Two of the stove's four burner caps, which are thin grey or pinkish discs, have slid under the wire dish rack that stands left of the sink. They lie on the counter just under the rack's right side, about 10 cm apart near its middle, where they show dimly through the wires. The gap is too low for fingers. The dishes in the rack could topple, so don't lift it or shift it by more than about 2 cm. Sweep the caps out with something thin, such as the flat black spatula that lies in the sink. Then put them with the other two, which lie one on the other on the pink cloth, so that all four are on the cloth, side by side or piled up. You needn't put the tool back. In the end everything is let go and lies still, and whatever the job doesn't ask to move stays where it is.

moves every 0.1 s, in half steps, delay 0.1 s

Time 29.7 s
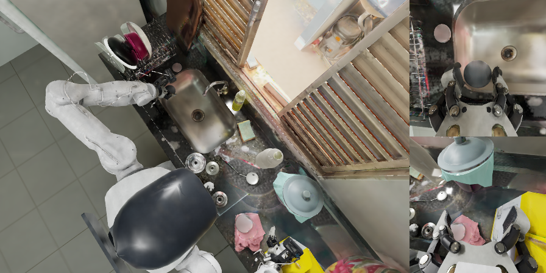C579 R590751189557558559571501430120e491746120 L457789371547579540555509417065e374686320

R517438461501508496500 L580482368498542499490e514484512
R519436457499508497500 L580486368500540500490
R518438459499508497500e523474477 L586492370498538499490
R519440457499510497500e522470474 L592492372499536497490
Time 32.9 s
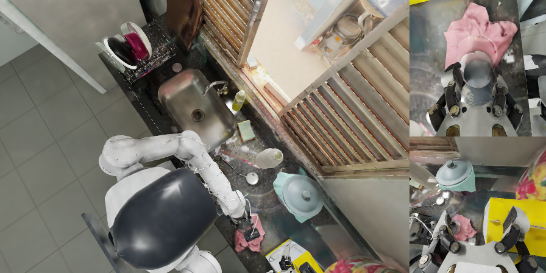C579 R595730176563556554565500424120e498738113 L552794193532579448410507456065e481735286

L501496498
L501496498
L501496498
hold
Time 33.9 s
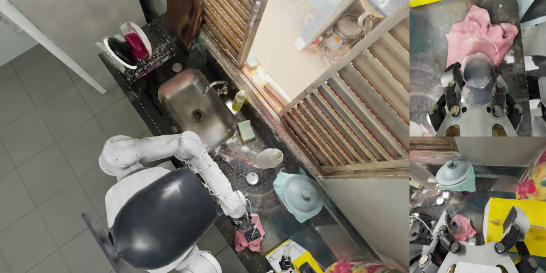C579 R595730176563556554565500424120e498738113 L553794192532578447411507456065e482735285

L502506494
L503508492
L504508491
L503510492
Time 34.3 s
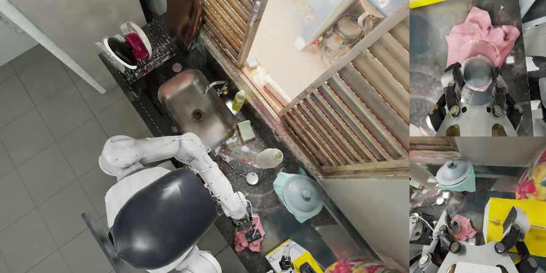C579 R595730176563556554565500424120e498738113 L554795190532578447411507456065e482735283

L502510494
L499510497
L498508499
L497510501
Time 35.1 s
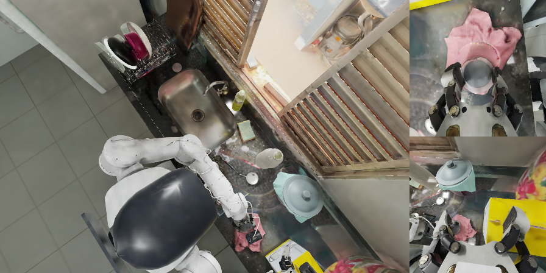C579 R595730176563556554565500424120e498738113 L555796189533578447410508456064e482735282

L500502500500500500514
L500502500500500500513
L499502502500500500511
hold
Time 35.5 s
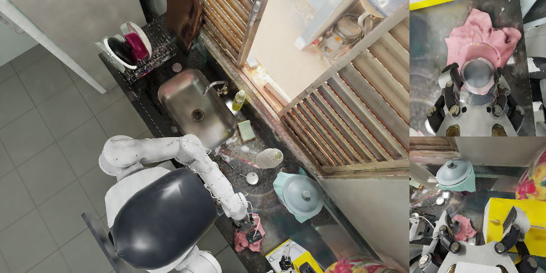C579 R595730176563556554565500424120e498738113 L555796189533578447410508456075e482735282

hold
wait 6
L495476511
L489452524
L486444546500494500500
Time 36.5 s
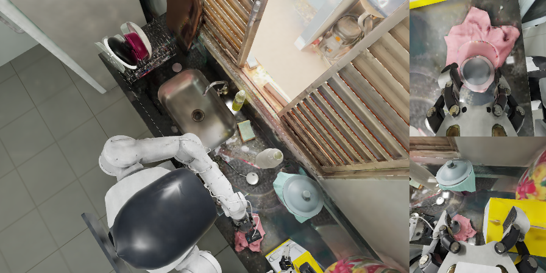C579 R595730176563556554565500424120e498738113 L553793192532578447410507456076e481735287

L480454563500488500500
L467470596502478501500
L459476619503472499500
L450482633502468501500e409526593
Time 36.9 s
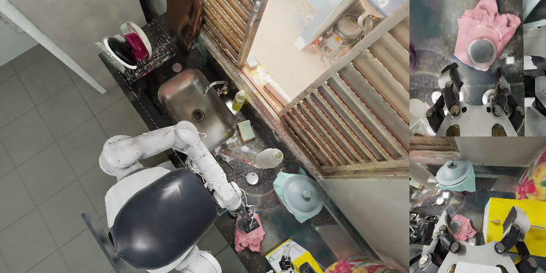C579 R595730176563556554565500424120e498738113 L547786210539579454418508444076e473736301

L446484635502468501500e398526586
L439490635499466502500
L439494635498464499500
L435496637500464500500
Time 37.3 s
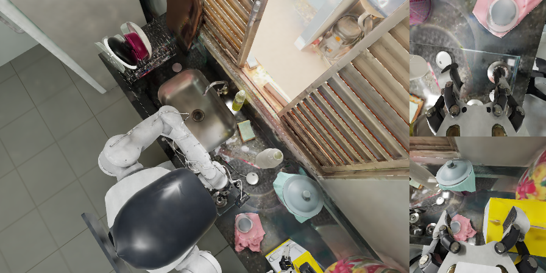C579 R595730176563556554565500424120e498738113 L536785238549580465434508425076e452737318

L436498635500464500500
L436496635500462500500e364486542
L434498636500462500500e360478530
L428500634499462502500
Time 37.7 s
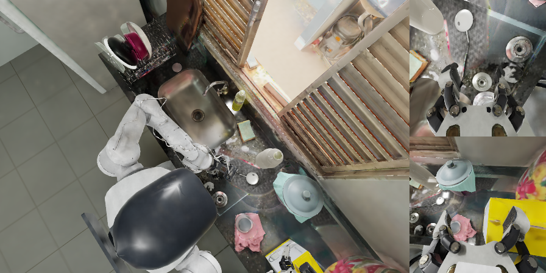C579 R595730176563556554565500424120e498738113 L523784265557580479456508411076e427732329

L429500635500460500500
L426500633500460500500
L423500631500460500500
L419500633502460501500e394408497
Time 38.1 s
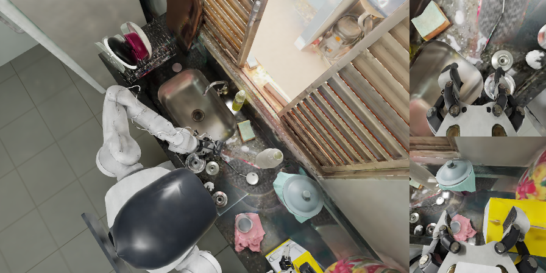C579 R595730176563556554565500424120e498738113 L509784292561579495483507402076e403719332

L415502631501460503500e410400491
L413504627501460503500
L412502629503460502500
L410502628503460502500
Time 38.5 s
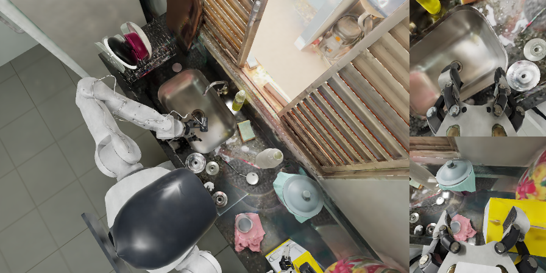C579 R595730176563556554565500424120e498738113 L493784318560579512511507401076e388698331

L407502630502458504500
L407504630502458504500
L407504630502458501500
L414506630502458501500
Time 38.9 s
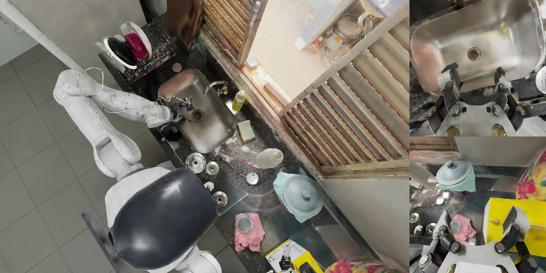C579 R595730176563556554565500424120e498738113 L475784343554579529540507408076e384680328

L420506634502458504500
L442508634502460501500
L455508636503460499500e506514509
L474514637501462498500e511540517
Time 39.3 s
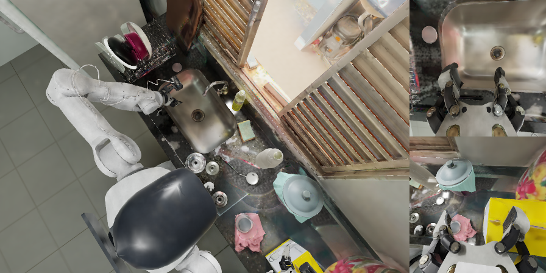C579 R595730176563556554565500424120e498738113 L461786369542580544565508424076e384679327

L488520638500462500500
L499524639501462498494
L510522641502462497494
L511520625502466497494
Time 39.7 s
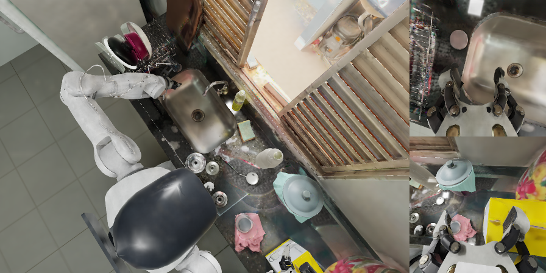C579 R595730176563556554565500424120e498738113 L459792396528580553582509443071e387692330

L512518609502470497500
L507528587499476497500
L506534571499480497500
L503532550499484497500
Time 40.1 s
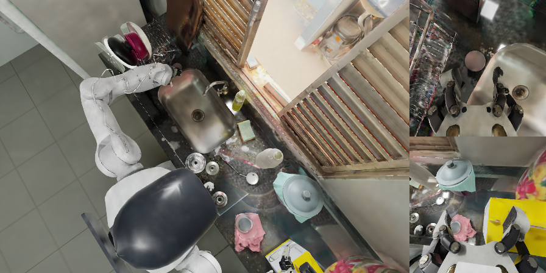C579 R595730176563556554565500424120e498738113 L460797412520580557590509456069e393707332

L502526537501488498500
L499516519
L501506506
hold
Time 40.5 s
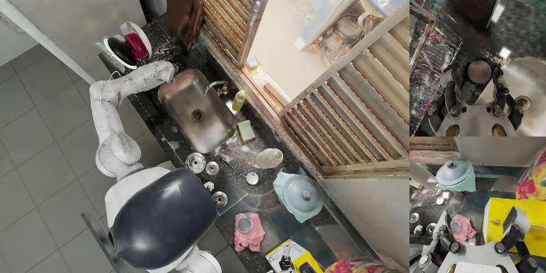C579 R595730176563556554565500424120e498738113 L460802418516579559592509463069e398714333

L504498501
L504498501
hold
hold
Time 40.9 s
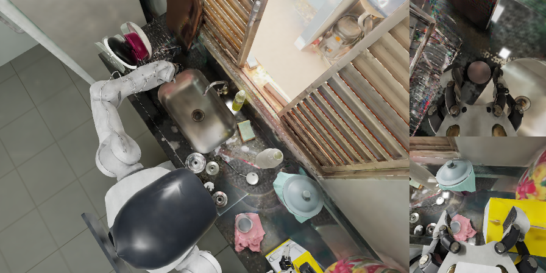C579 R595730176563556554565500424120e498738113 L460801418516579559592508463069e399715333

hold
L500506500
L500510500
L500510500
L500506500
L500504500
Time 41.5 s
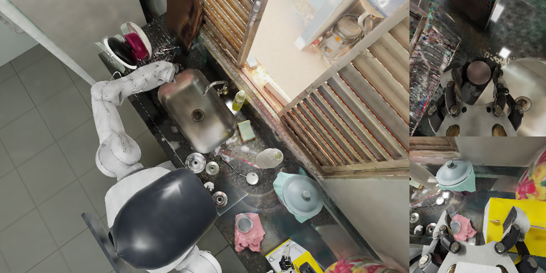C579 R595730176563556554565500424120e498738113 L460803418517579558592508463069e399715333

L500506500
L500506500
L500506500
L499506502
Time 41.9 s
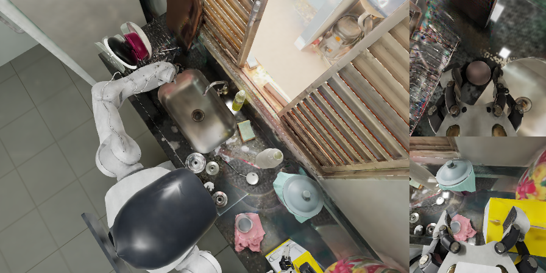C579 R595730176563556554565500424120e498738113 L460804418517579559592508463069e399716333

L500508500
L500500500
L500500500
hold
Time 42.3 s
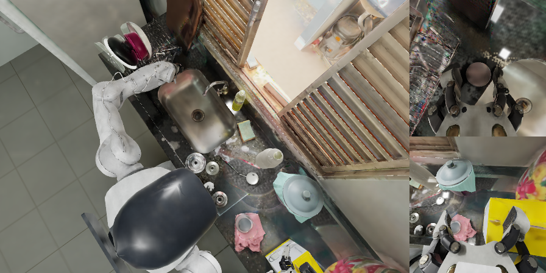C579 R595730176563556554565500424120e498738113 L461804419517579559592508463069e400716333

hold
L500500500500500500460
L500500500500500500460
L498502499500500500460
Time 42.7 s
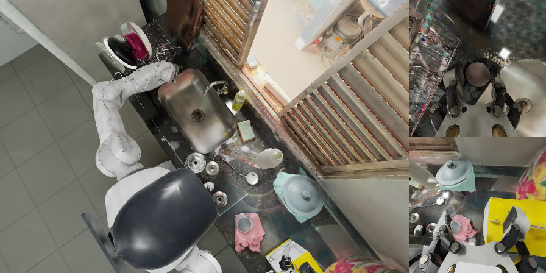C579 R595730176563556554565500424120e498738113 L461804419517579559592508463057e400716333

L498502499500500500460
L498502499500500500460
L498502499500500500460
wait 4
L501476491500502500490
L504452483500504500490
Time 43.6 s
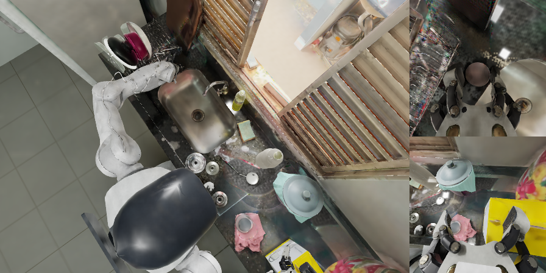C579 R595730176563556554565500424120e498738113 L460803418517579558592508462057e398714333

L507440468501510498490
L506444451501516498490
L499460415500526500490
L496470390500532500490
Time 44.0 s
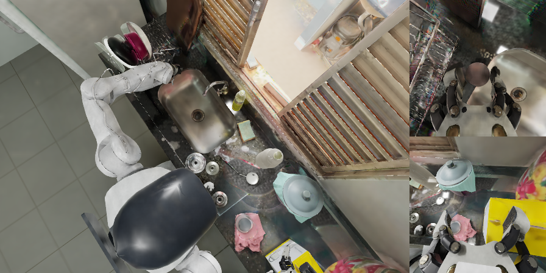C579 R595730176563556554565500424120e498738113 L461793410522579557589508455057e392704332

L494478364499538502490
L492482353498540503490
L499484350498540503490
L509484352499540502490
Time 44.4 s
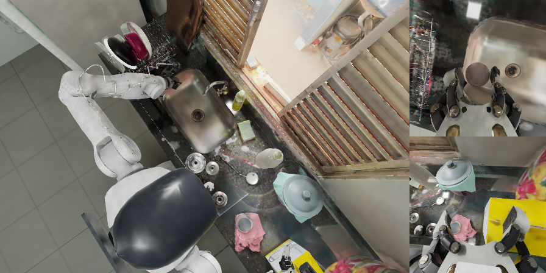C579 R595730176563556554565500424120e498738113 L461788381538579548572508431057e386683329

L527486357499540502490
L539488362499540502490e512460496
L557490367498540499490e513488506
L569494371498542499490
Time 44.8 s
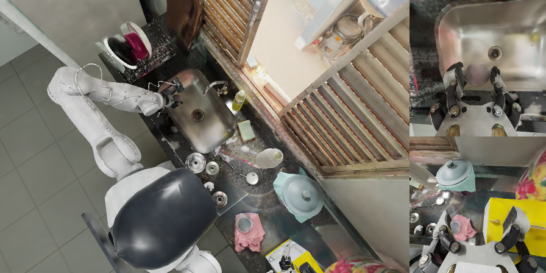C579 R595730176563556554565500424120e498738113 L467786357548579538553509415057e386675328

L581496371498540499490
L589496374498540499490
L593494374497540498490
L594492377498540496490
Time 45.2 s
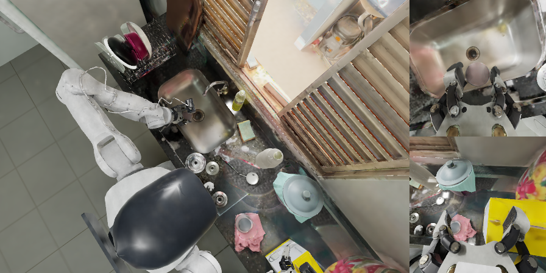C579 R595730176563556554565500424120e498738113 L482786332555580522525509404057e387686330

L592492376498540496490
L592490376498538496490
L593488374499538494490
L590490372499540494490e565646471
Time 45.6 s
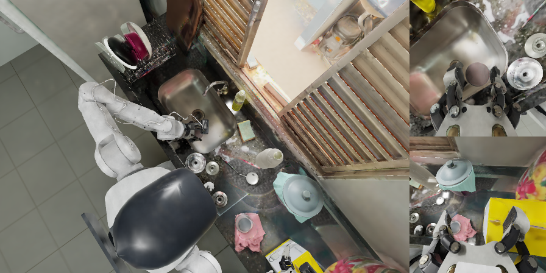C579 R595730176563556554565500424120e498738113 L501786304559581503494509401057e392716328

L585492372498540496490e581632465
L582492372497536498490
L579492370497536498490
L577492369499538497490
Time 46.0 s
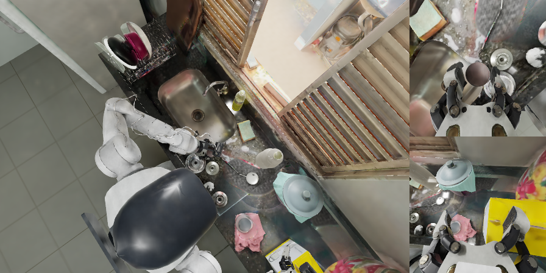C579 R595730176563556554565500424120e498738113 L514785281558580488470508405057e407737322

L573494368499538497490
L570494366499538497490e615554447
L567496367501536498490e615542439
L566496364498536499490
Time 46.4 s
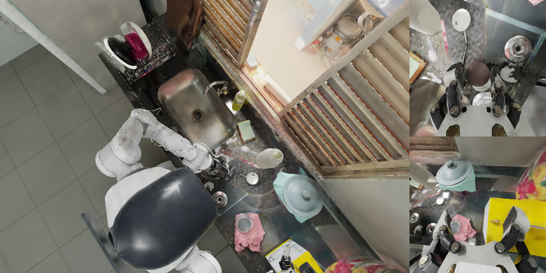C579 R595730176563556554565500424120e498738113 L530785251553580471443508418056e432749312

L565498366498536499490
L564500367500536500490
L558506373501534498490
L555510378501530498490
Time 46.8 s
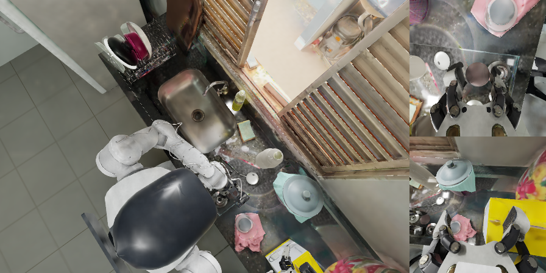C579 R595730176563556554565500424120e498738113 L540785227545580459426507433056e451752300

L546520384500528500490
L545522386500526500490
L537522405502522501490
L533518418503518499490
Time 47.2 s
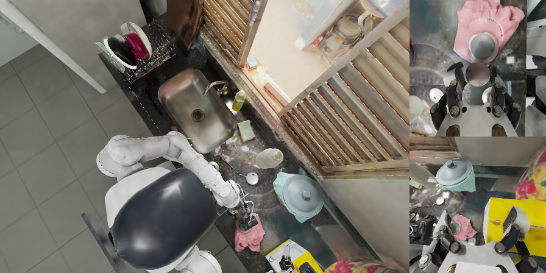C579 R595730176563556554565500424120e498738113 L550790201535579451414507450056e468748285

L525514444501512498490
L518510459500510500490
L511506483
L506500494
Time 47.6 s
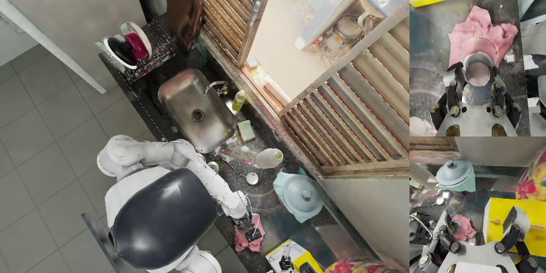C579 R595730176563556554565500424120e498738113 L553792193532580449410508456056e474745278

hold
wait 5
L501502496
L501506491
L502508489
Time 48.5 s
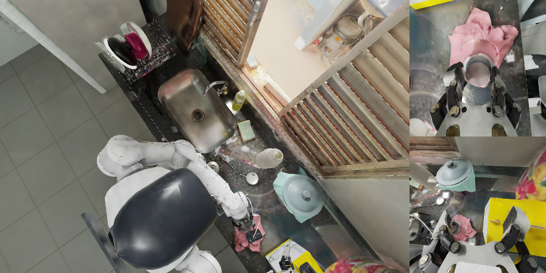C579 R595730176563556554565500424120e498738113 L554792192532580448410508457056e475745277

L502506494
L502508494
L503510492
L500510493e509492501
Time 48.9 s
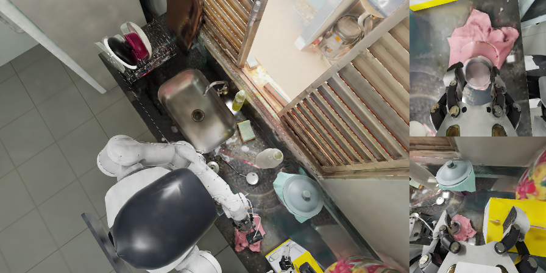C579 R595730176563556554565500424120e498738113 L554793190532580448410508457056e475744276

L499508494e508492506
L502506501
L502508501
L500508500
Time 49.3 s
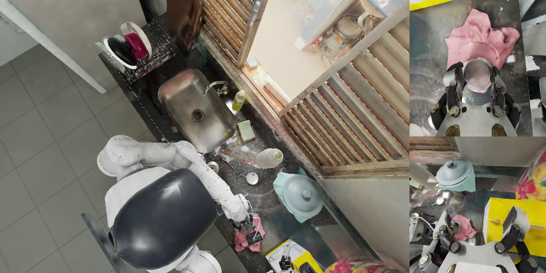C579 R595730176563556554565500424120e498738113 L554795190532580448410508457056e476743276

L500510500
L500500500
L500500500
hold
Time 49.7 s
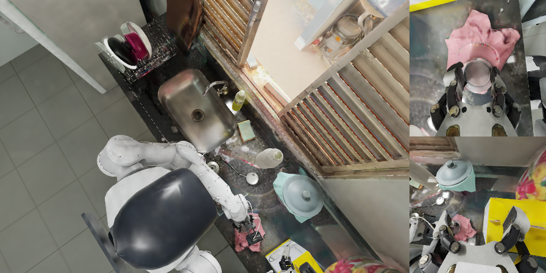C579 R595730176563556554565500424120e498738113 L555795189532579448410508457056e476743275

hold
L502500501498500499514
L502500501498500499512
L499502502500500500511
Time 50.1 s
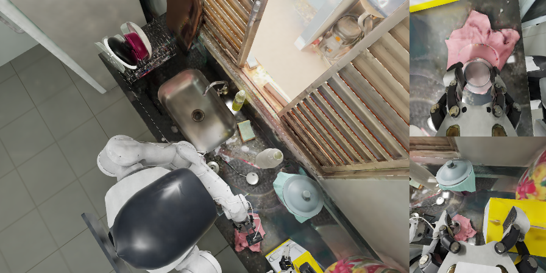C579 R595730176563556554565500424120e498738113 L555795189532579448410508457065e476743275

hold
hold
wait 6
L497476508
L493454514
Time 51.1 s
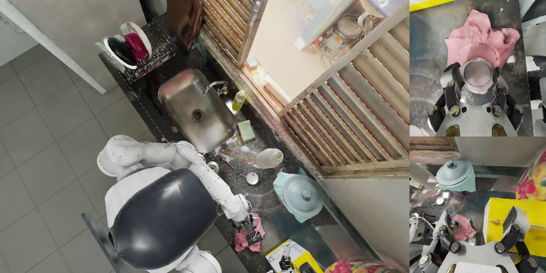C579 R595730176563556554565500424120e498738113 L554794190532580448410508457067e476743277

L491432532497496501512
L486426546498492503512
L483426561497488505527
L478424565495486504521
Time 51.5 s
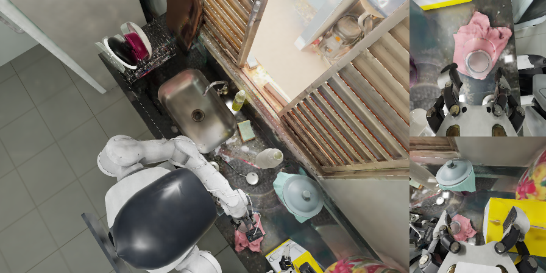C579 R595730176563556554565500424120e498738113 L551781198532580449412505453085e474743284

L481432564495488504528
L483440554495490504517e495484554
L490456541498490503517e503478550
L494468534500494500509
